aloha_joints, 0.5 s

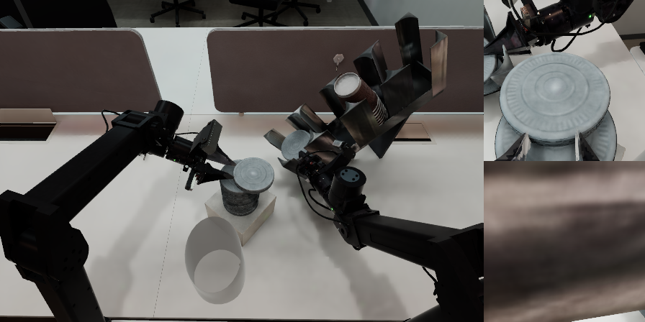R joints 16 92 38 47 -3 50, 440 -157 159, 92 35 -17, 9 -63 -77, 13. L joints -17 108 97 -58 63 70, 347 37 223, -14 -90 -41, -99 14 1, 35. Camera -16 -3 733, 61 2 -80, 1 -100 -1
[-0.299, 1.888, 1.691, -1.019, 1.108, 1.219, 0.40, 0.286, 1.611, 0.672, 0.812, -0.053, 0.879, 0.15]

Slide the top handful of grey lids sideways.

[-0.212, 1.906, 1.740, -1.197, 1.129, 1.384, 0.38, 0.137, 1.852, 0.632, 1.095, -0.207, 0.850, 0.30]
